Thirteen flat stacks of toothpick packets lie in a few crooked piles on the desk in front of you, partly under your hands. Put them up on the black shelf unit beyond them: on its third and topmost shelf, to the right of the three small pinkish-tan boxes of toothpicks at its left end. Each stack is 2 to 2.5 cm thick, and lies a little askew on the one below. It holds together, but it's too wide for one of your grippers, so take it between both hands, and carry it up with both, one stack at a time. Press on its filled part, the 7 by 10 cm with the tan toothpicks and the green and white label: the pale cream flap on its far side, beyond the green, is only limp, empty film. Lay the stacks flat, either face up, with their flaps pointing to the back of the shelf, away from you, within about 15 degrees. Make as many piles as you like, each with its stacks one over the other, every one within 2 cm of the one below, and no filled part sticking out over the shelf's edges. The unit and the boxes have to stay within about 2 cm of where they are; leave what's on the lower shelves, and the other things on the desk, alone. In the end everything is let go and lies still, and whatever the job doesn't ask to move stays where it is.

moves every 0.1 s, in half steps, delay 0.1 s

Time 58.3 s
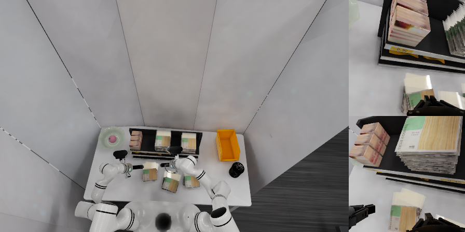C555 R485822369455585526589539525000e561765313 L452822366538585535592461494000e402768291

R466574476e497506490 L472576472500492498500
R477550492 L479554486
R488522499 L492526497
R494506496e502498504 L500508498
hold
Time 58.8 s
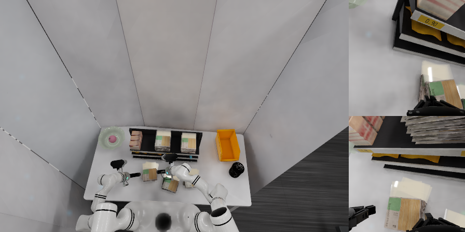C555 R479837364454585525588540526000e559768310 L446836360537585537592461498000e406771278

hold
hold
hold
R500516500 L502516500
R500532500502498500500 L502532498
R498536496 L502536496
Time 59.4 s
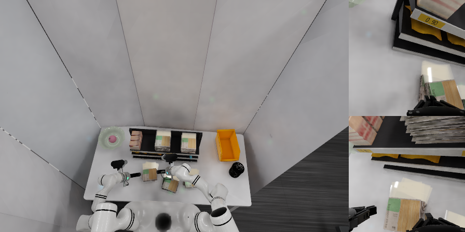C555 R479839365454585525588540527000e559768310 L447838361538585537592460498000e407772278

R494532498e505490516 L502532500
R486520497e502484524 L510522501
R484508503 L518512503
R476498498 L526500504
R471494492 L526492504
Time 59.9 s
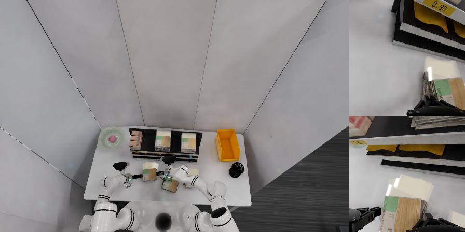C555 R477844364454585525588540527000e559766312 L449844360538585537592460498000e409773277

R477490494e494482525 L522490502
R477488494e502478530 L522488500
R482470495 L522470500e483492509
R482452495 L520454502e477490512
R479432494500498506500 L518436505
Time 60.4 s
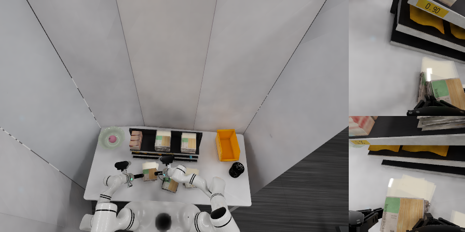C555 R476842364457586526589537526000e559763317 L451841360535586537592462500000e409773278

R483422493e514470529 L522426502
R483430493500498506500e514468529 L522434502
R485442493 L524444502502504496500
R483466491498496504500 L522466500
R481482493498496506500 L520484502502504496500
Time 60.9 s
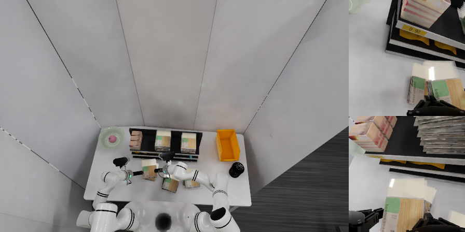C555 R477828364457586526589537526000e562758321 L451828361535586537593462500000e405771282

R479490492498498506500 L518492501
R479490492500498506500 L518492501
R479490492500498506500 L518492501
R477490490498498506500 L518492501
R477490490498498506500 L518492501
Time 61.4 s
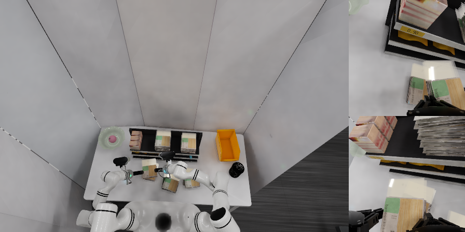C555 R477828364457586526589537526000e562757322 L452827361535586536593462499000e405771283

R479490490498498506500 L518492501
R479490492500498506500 L518492501
R477490492500496506500 L518492501
R477490490498496506500 L518492501
R479490490498498506500 L518492501
R479490492498498506500 L518492501
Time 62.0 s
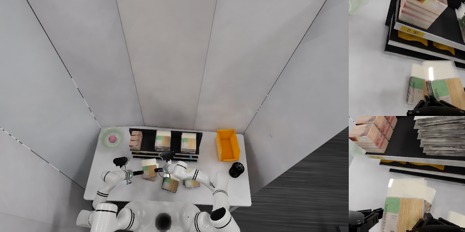C555 R477828364457586526589537526000e562757322 L452827361535586536593462499000e405771283

R477490492500498506500 L518492501
R483466491500498506500 L522468502
R487440491500498506500 L526444502
R500408494500500506500 L540410505504506496500
R511388491 L550390504502508496500
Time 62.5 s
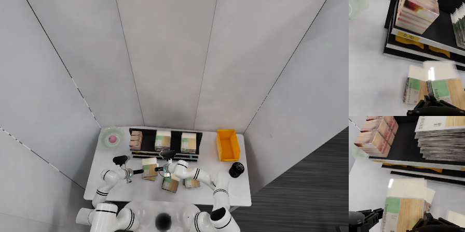C555 R478821364457586526590537524000e564755324 L453820361535586536593462500000e405770288

R530382498500502506500 L571384509504512496500
R544386499500504506500 L583386512504516496500
R565400505500504504500e548468502 L604398518504518496500
R577414512500506504500e556474492 L616410525504518498500e570454625
R588440520498508506500 L627434535504518498500e582456606
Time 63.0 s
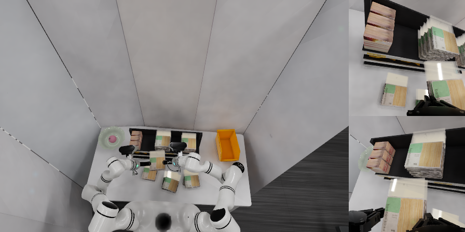C555 R494795366459586529591537519000e575745327 L469795364537586534592462495000e409761314

R594456529500508506500 L634450542504518496500
R595474543500508504500 L634466554504516494500
R594488553500508504500 L633478564503514492500
R585500564498508506500e530502476 L626490573504512494500
R580506572498506506500e513502487 L620498579504510494500
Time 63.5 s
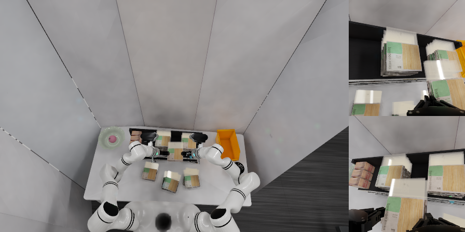C555 R522788378461586533592537512000e590740321 L497789379540587530592463485000e429750333

R566512579498504506500 L607504584502508494500
R556512584 L597506589502506494500
R536506574 L576500575502502494500
R518504559 L560496558502502494500
R498506530 L538502529
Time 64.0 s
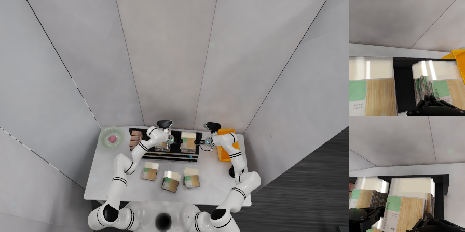C555 R541793398461586533592538509000e590738322 L516793400542586528591462482000e446739339

R484512507 L525508506
R484512499 L516510497
R488510499 L510506497
R500506500 L498502500
R510506497 L486504501
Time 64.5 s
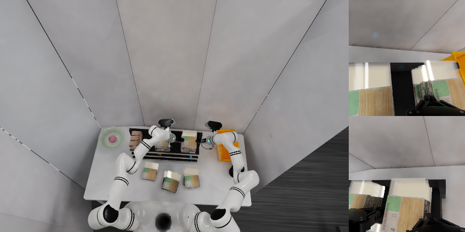C555 R543796401461586533592538509000e589737323 L518796403543586528590461481000e449737340

R518494499 L478494502
R524486500 L472484504
R516488499 L484486503
R506496500 L492496503
hold
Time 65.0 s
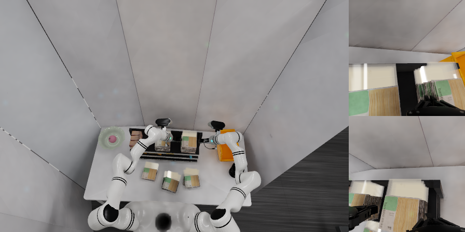C555 R546794401459585533591540510000e590737322 L514794403544585528589460480000e445738340

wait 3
R499476484 L497476484
R496454468500502500500 L496454470
R487458439500504498500 L484458449502506502500
R481474413496506498500 L473472428502508502500
R472524400494506498500 L458524417498512502500
